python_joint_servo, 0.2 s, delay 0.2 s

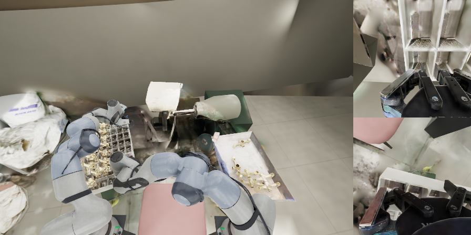R joints 58 54 10 -82 -6 140 32, 279 322 554, -5 10 -99, -59 80 12, 88. L joints -155 -66 154 -69 42 141 -35, 795 463 545, 22 11 -97, -33 94 3, 24. Camera -77 -28 1672, 64 0 -77, 1 -100 1
right.servo_j([1.017, 0.942, 0.183, -1.437, -0.099, 2.447, 0.555])
right.gripper.move(0.088)
left.servo_j([-2.713, -1.145, 2.695, -1.212, 0.741, 2.456, -0.604])
left.gripper.move(0.024)

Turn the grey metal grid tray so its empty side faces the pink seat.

right.servo_j([1.008, 0.949, 0.191, -1.432, -0.098, 2.441, 0.532])
left.servo_j([-2.715, -1.136, 2.706, -1.240, 0.753, 2.477, -0.632])
left.gripper.move(0.023)
